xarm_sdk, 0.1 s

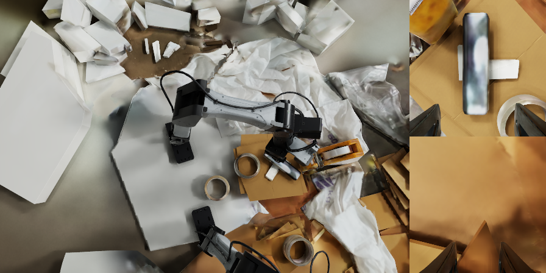R 198 -423 64, -12 7 -99, -74 -67 4, 35. L 317 0 183, 14 -31 -94, -81 -59 8, 61. Camera 20 -84 1113, 7 22 -97, 95 -30 0
right.set_servo_cartesian([197.8, -422.6, 64.1, 177.5, 7.4, -47.8])
right.set_gripper_position(300)
left.set_servo_cartesian([317.4, -0.3, 183.3, 175.2, -19.4, -52.3])
left.set_gripper_position(525)

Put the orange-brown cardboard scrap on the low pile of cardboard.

right.set_servo_cartesian([197.8, -422.7, 64.0, 177.5, 7.4, -47.8])
right.set_gripper_position(435)
left.set_servo_cartesian([306.9, 3.2, 150.5, 173.5, -15.9, -52.2])
left.set_gripper_position(531)
